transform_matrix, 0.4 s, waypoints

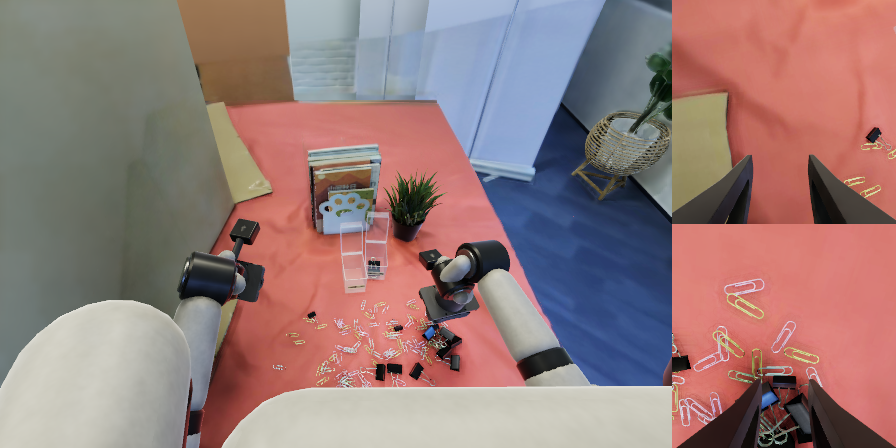R 429 -158 40, 17 4 -99, 24 -97 0, 29. L 459 232 124, 53 -15 -84, -26 -96 1, 35. Base. Camera 65 61 693, 70 0 -71, 0 -100 0
right matrix: 0.957 0.239 0.166 0.429 0.235 -0.971 0.040 -0.158 0.171 0.001 -0.985 0.040; gripper: 0.029
left matrix: 0.809 -0.263 0.525 0.459 -0.218 -0.965 -0.148 0.232 0.546 0.005 -0.838 0.124; gripper: 0.035
base: 0.000 0.000 0.000

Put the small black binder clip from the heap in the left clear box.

right matrix: 0.958 0.233 0.169 0.429 0.229 -0.972 0.047 -0.154 0.175 -0.006 -0.985 0.039
left matrix: 0.809 -0.263 0.525 0.459 -0.218 -0.965 -0.148 0.232 0.546 0.006 -0.838 0.124; gripper: 0.034
